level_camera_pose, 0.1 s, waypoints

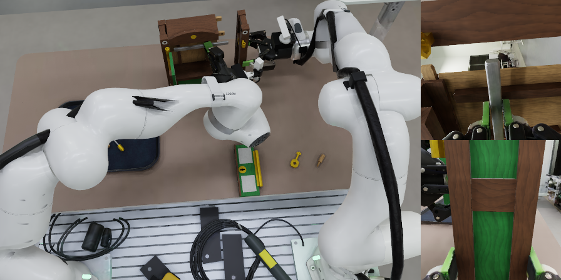R 82 1035 800, -99 0 -16, -16 -1 99, 73. L -17 967 770, -40 1 92, 0 100 -1, 12. Camera 1156, -1 90 43, 100 1 0
R520759450401500484484499599073 L496742443460501592500600499012

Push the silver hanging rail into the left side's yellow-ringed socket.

R520759450401500484484500599033 L494742442459500591500600500000
